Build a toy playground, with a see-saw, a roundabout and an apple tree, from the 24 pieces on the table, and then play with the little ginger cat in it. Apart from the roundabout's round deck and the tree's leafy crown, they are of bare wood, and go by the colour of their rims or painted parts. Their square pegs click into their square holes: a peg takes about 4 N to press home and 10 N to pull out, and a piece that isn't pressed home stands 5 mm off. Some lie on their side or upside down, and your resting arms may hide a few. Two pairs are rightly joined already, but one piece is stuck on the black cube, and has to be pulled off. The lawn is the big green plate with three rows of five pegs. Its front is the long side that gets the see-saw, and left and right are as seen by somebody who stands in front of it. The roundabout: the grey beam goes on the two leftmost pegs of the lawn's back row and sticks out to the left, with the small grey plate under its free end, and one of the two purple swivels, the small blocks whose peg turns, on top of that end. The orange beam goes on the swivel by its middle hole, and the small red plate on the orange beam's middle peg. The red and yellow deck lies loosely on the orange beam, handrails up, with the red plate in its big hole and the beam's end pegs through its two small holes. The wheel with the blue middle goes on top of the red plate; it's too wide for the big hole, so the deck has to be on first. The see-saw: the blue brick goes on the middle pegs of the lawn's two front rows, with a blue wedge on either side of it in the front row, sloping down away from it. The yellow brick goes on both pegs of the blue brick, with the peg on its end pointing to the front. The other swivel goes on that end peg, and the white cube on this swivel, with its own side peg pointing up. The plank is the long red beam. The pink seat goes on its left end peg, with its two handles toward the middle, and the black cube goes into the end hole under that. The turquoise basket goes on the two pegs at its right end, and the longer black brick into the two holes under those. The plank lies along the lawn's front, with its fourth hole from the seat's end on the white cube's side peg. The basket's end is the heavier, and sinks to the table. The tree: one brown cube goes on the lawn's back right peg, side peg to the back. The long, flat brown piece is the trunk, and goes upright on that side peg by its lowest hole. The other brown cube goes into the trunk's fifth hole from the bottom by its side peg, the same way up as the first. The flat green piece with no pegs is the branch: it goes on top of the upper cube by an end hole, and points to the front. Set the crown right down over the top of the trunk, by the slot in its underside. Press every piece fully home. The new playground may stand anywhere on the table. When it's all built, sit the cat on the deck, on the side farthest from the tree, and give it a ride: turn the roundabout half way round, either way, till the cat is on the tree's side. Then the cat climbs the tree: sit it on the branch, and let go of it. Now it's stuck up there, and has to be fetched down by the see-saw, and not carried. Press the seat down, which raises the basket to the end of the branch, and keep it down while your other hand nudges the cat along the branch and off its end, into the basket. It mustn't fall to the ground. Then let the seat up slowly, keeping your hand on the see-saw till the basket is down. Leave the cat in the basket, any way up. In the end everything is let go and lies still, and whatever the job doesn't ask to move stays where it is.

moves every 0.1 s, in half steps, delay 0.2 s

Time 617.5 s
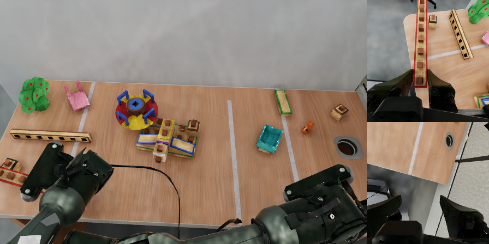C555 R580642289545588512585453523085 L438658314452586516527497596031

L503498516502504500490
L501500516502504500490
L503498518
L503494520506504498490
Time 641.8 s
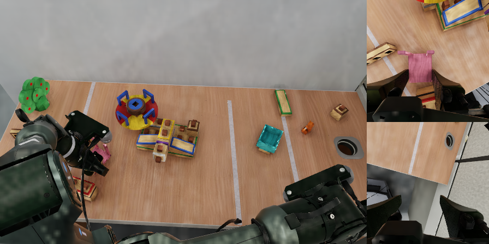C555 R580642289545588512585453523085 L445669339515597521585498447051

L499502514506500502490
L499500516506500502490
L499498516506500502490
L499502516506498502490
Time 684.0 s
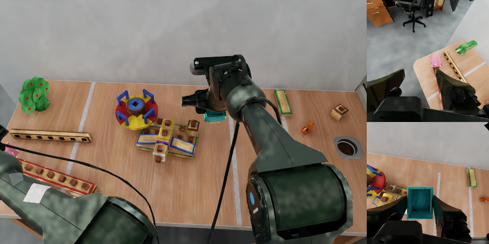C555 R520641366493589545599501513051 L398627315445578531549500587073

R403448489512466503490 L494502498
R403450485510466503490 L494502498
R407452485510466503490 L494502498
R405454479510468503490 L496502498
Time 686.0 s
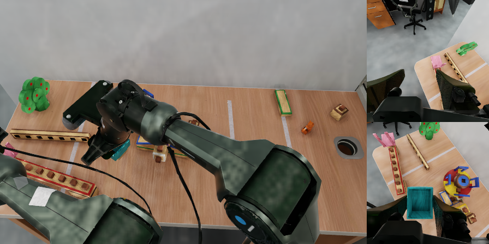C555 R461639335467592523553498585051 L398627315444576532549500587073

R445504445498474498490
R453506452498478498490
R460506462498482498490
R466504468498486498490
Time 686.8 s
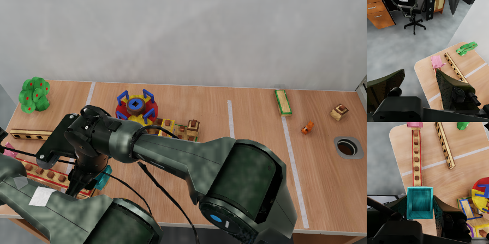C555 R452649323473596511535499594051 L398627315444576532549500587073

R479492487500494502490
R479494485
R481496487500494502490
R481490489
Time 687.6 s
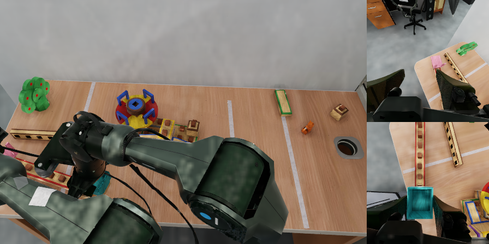C555 R452652321476597509532500595051 L398627315444576532549500587073

R484482493
R484482495
R488484499
R492488500
R496492500
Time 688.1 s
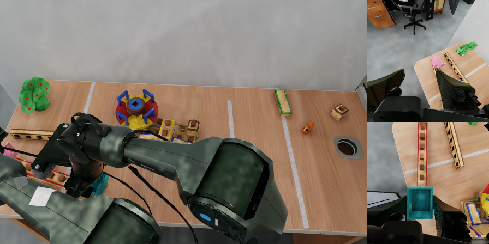C555 R450651320475596509531500595051 L398627315444576532549500587073

R498494500
R500496500
hold
hold
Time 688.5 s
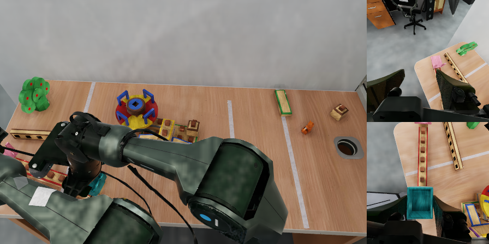C555 R449650320474596509531500595051 L398627315444576532549500587073

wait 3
R486500505500500502490
R470500508500500506490
R461500512502502508490
R461506512502500508490
R466508510502500506490
R470508510500502506490
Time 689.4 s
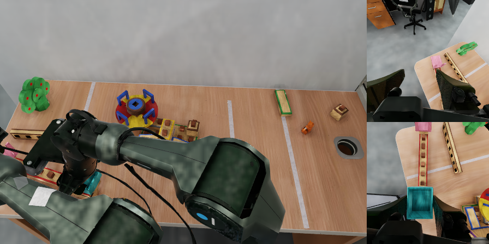C555 R445649321471595510531500595051 L398627315444576532549500587073

R472506509
R472506509500502506490
R478506507
R484512505
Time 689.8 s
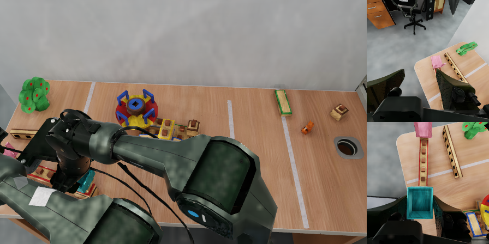C555 R442650322469594510531500595051 L398627315444576532549500587073

R490518503
R492520502
R494518502
R498518500
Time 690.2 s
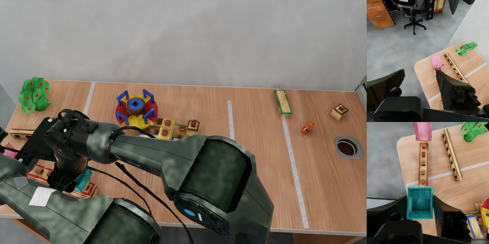C555 R440650323467594511531500595051 L398627315444576532549500587073

R498518500
R500516500
R500516500
R500514500
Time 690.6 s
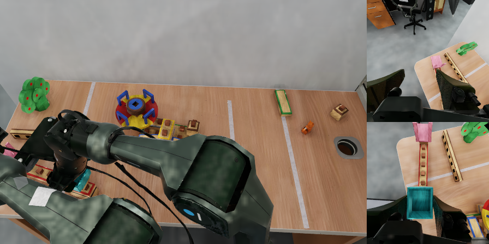C555 R440650323467594511531500595051 L398627315444576532549500587073

R500508500
hold
hold
hold
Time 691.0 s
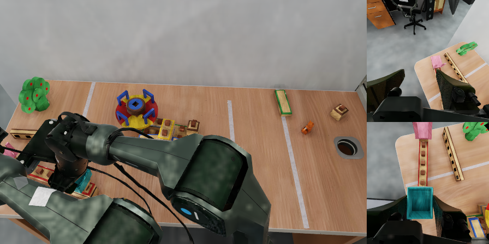C555 R440652323467594510531500595051 L398627315444576532549500587073

R500502500
R502504500
R502506500
R504508500
R502506500
hold
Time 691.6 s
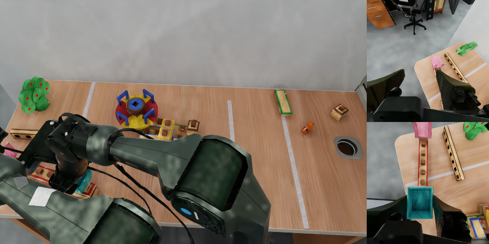C555 R440653323467594510531500595051 L398627315444576532549500587073

R502504500
R502508500
R502510500
R502514498
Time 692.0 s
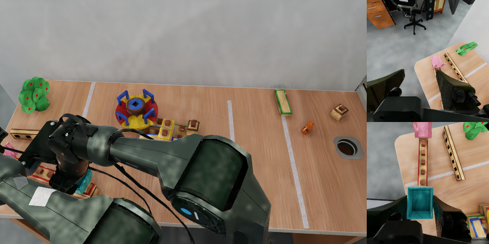C555 R440653323467594511531500595051 L398627315444576532549500587073

R504518498
R504524498
R504522498
R506522498
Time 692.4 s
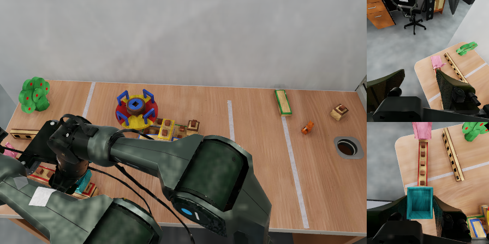C555 R440653323465593511531500595051 L398627315444576532549500587073

R506522498
R506524496
R506522496
R506522498
R506522498
R506522496
R506522496
R506522496
R508522498
R506522496
R506522496
R508510496498500494490
R508500496498500494490
R508492498498500494490
R510484495498500494490
R508484498
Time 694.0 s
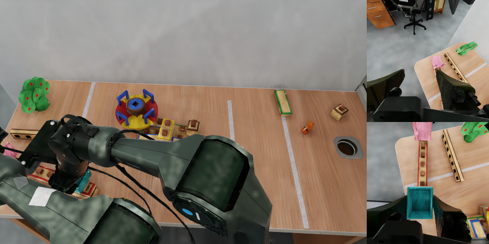C555 R440653323465593511532500595051 L398627315444576532549500587073

R502484500
R498488502
R494494504
R494498504
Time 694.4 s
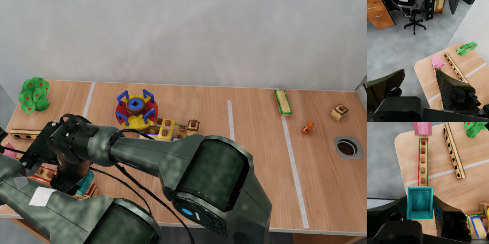C555 R441653322468594510532501595051 L398627315444576532549500587073

R494496506
R494496504
R496496504
R498496504
R498496504
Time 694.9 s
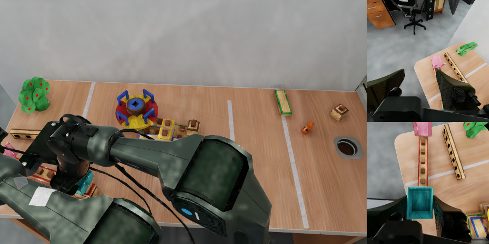C555 R441653322468594510532501595051 L398627315444576532549500587073

R496496504
R496496504
R498496502
R498496502
R498496502
R498496502
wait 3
R500500502
R500504502
R500508502
R498510500
R500516500
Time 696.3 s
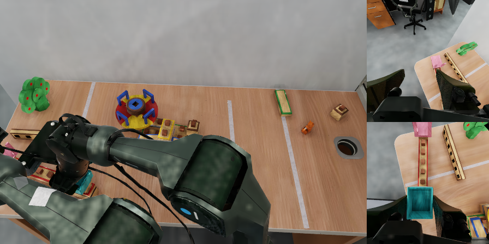C555 R440653323467594510532501595051 L398627315444576532549500587073

R502522500
R504522500
R506522498
R508522496
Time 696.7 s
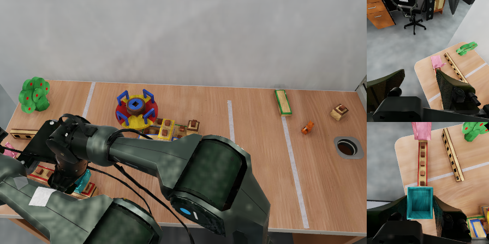C555 R439653323465593511532500595051 L398627315444576532549500587073

R508522496
R508522496
R510522495
R508522496
R508520496
R508520494
R508520496
R508520496
R508520496
R508520496
R508520496
R508520496
R508520496
R510510495
R510498495
R510490495
R512482495
R510484495
R506484498
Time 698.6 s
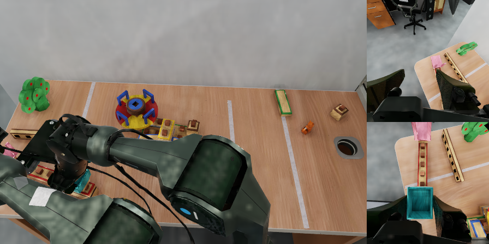C555 R440653323466594511532501595051 L398627315444576532549500587073

R500488500
R498494500
R496496500
R496496500
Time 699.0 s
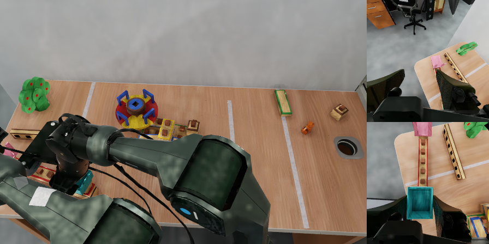C555 R440653322468594510532501595051 L398627315444576532549500587073

R498496502
R498496502
R498496502
R498496500
R498496502
R498496500
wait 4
R502498498
R504498498
R504498498
R504498498
R504502498
R504506498
R504508498
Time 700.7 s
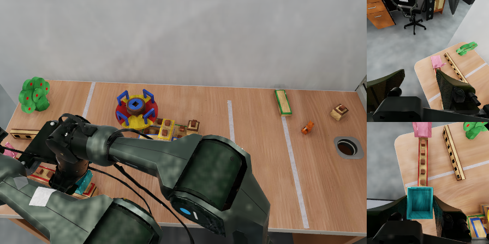C555 R440653323467594510532501595051 L398627315444576532549500587073

R504512500
R502516500
R502520498
R502520498
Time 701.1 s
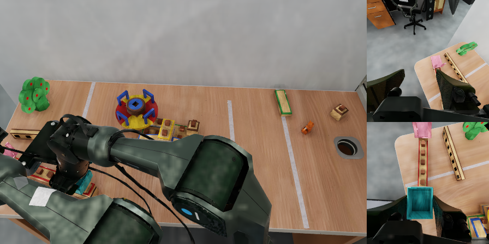C555 R440653323466593511532500595051 L398627315444576532549500587073

R504520498
R506520498
R506520498
R506520498
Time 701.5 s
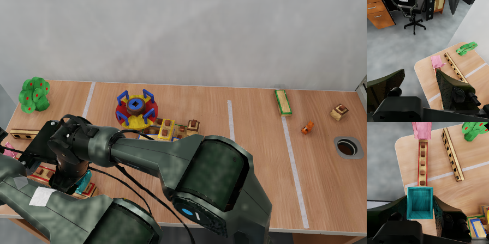C555 R440653323465593512532500595051 L398627315444576532549500587073

R506520496
R506520496
R506520498
R506520498
R506520498
R506520498
R506520498
R506520496
R506506496
R508494496
R512488495
R514482495
R524482493
R528482493
R528480495
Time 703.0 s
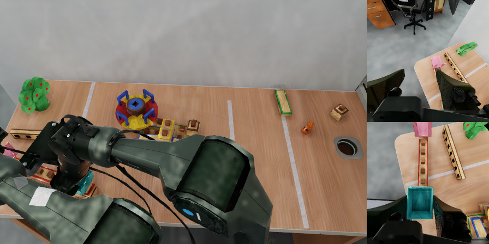C555 R442653322468594510532501595051 L398627315444576532549500587073

R518482497
R516482499
R516482499
R518482499
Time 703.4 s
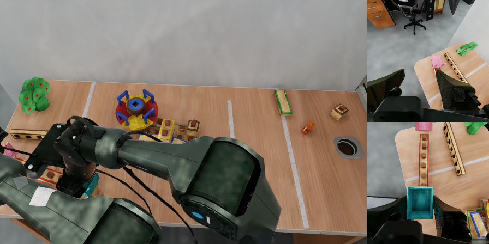C555 R445653320469594510531501595051 L398627315444576532549500587073

R518480501
R516480501
R510482501
R504482502
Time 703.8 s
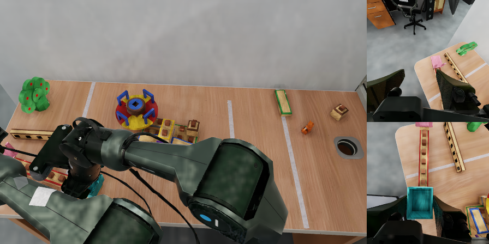C555 R448653320469595510531500595051 L398627315444576532549500587073

R500482504502500506490
R498482506502500506490
R496482506502500506490
R496482504
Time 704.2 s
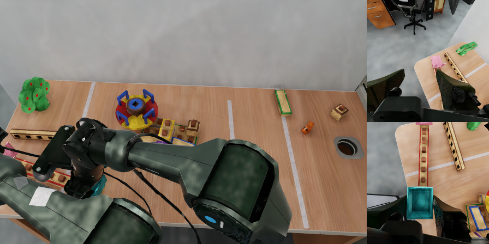C555 R449653319469595510531500595052 L398627315444576532549500587073

R496484504
R496488502
R498492502
R498494502
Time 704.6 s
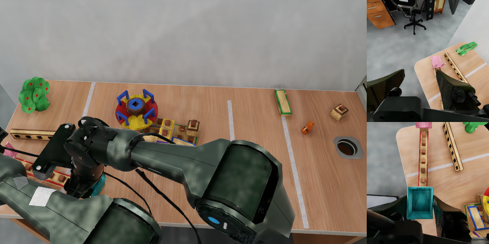C555 R449651320468594510531500595052 L398627315444576532549500587073

R498496502
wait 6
R486502503
R474502503500500498490
R466506506
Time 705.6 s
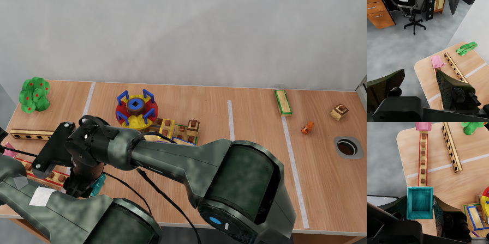C555 R449650320467594511531500595052 L398627315444576532549500587073

R468512504498500494490
R480514501498500492490
R486514499498500492490
R488514499498500492490
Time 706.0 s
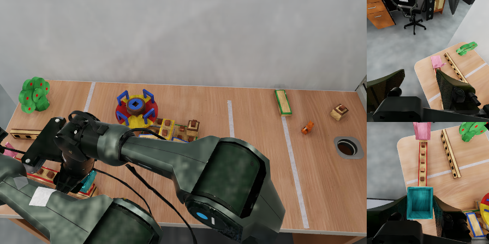C555 R442649322465593511531501595052 L398627315444576532549500587073

R488514501498500492490
R494514500500498492490
R500518498500498492490
R502524496500498494490
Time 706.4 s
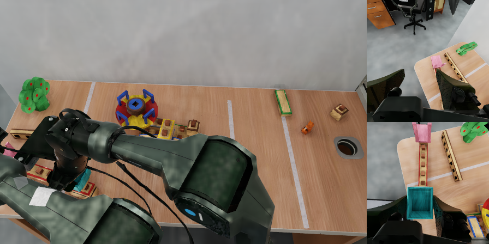C555 R440650323466594510532501595052 L398627315444576532549500587073

R504524496500500494490
R504522496
R504520496
R506520496500498494490
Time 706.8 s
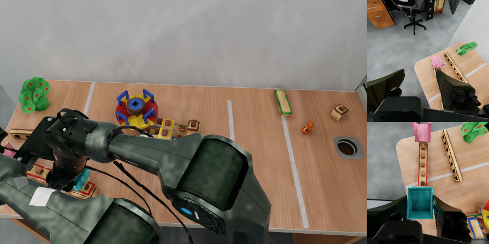C555 R439650323466594510532501595052 L398627315444576532549500587073

R508520496500498494490
R508518496500498494490
R506516496
R504510498
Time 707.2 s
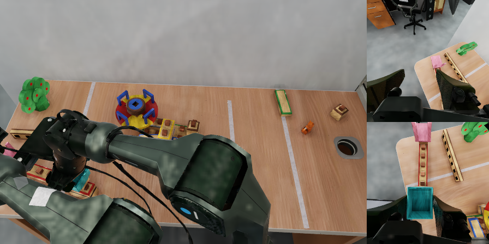C555 R440651323467594510532501595052 L398627315444576532549500587073

R502506498
hold
hold
hold
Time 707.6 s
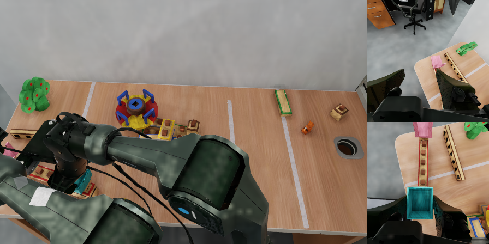C555 R440653323469594510531500595052 L398627315444576532549500587073

hold
R500500500
R502502498502500502490
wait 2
R502502500
R502506500
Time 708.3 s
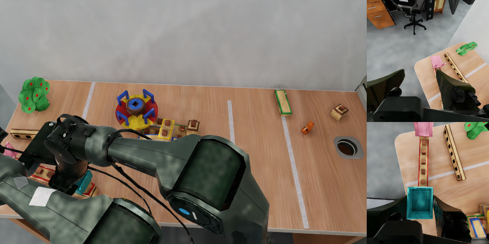C555 R440653322468594511531500595052 L398627315444576532549500587073

R502510500
R502512500
R502516498
R502522498
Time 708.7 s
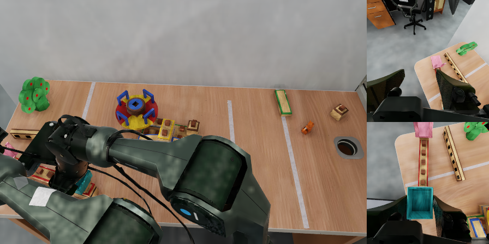C555 R440653323467594511531500595052 L398627315444576532549500587073

R502522498
R504522498
R506522498
R506522498
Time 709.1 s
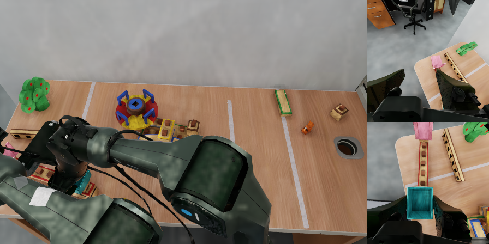C555 R439653323466593512531499595052 L398627315444576532549500587073

R506522498
R506522496
R506522498
R506522498
R506520498
R506522498
R506522498
R506522498
R506520498
R506510496
R508498496
R508490498496500494490
R508482498496500494490
R508478498495500490490
R502474500495500488490
R500476502498500492490
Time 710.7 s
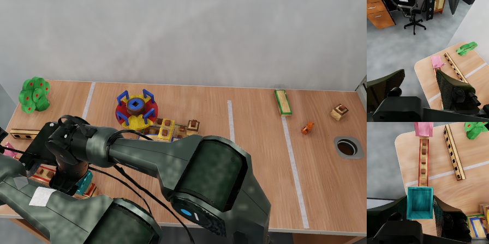C555 R441653322469595510531500595052 L398627315444576532549500587073

R500482504
R498490502
R496496502
R494498504
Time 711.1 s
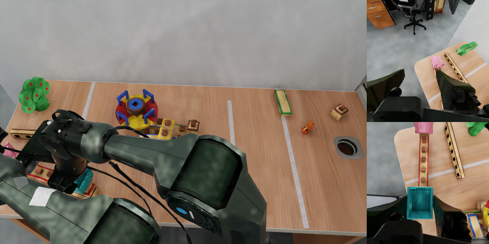C555 R441652322473596509531500595052 L398627315444576532549500587073

R494500504
R494498504
R496496502
R498494502
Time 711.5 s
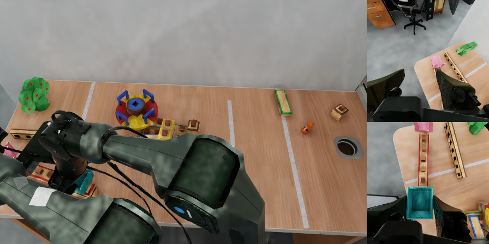C555 R441653322473596509531500595052 L398627315444576532549500587073

R498492502
R498492502
R498490502
R498492502
R498492502
R498492502
R498492500
R498494500
R498494500
R498494500
R498494500
R500496500
hold
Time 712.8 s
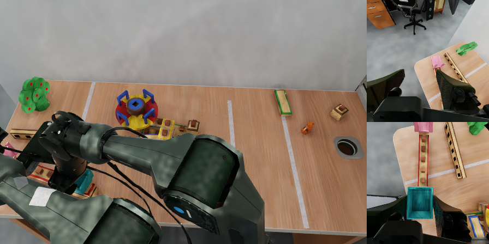C555 R441653322473596509531500595052 L398627315444576532549500587073

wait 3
R502502502500502502490
R504504502
R504504502
R502506500
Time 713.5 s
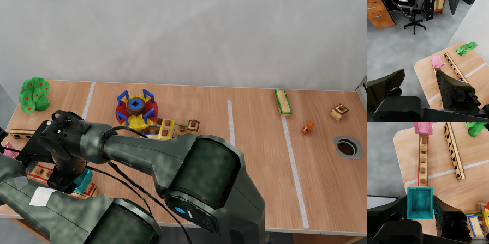C555 R441652322472596509531500595052 L398627315444576532549500587073

R502510500
R500514500
R500516500
R500516500
